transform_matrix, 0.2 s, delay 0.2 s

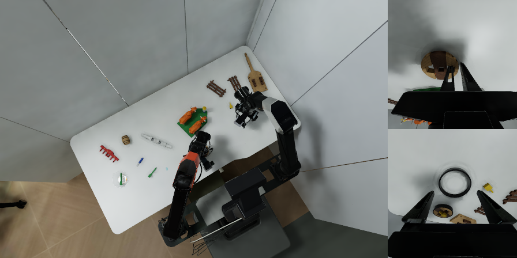R 346 -287 47, 0 0 -100, 89 46 0, 94. L 274 47 12, 0 1 -100, -12 99 1, 15. Camera 119 148 1462, 20 -10 -98, -46 -89 0
right matrix: -0.458 0.889 0.004 0.346 0.889 0.458 -0.002 -0.287 -0.003 0.002 -1.000 0.047; gripper: 0.094
left matrix: -0.993 -0.118 -0.003 0.274 -0.118 0.993 0.008 0.047 0.002 0.008 -1.000 0.012; gripper: 0.015

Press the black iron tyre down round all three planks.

right matrix: -0.459 0.889 0.002 0.346 0.889 0.459 -0.002 -0.288 -0.002 0.001 -1.000 0.047; gripper: 0.095
left matrix: -0.993 -0.120 -0.004 0.276 -0.120 0.993 0.007 0.043 0.003 0.007 -1.000 0.040; gripper: 0.029
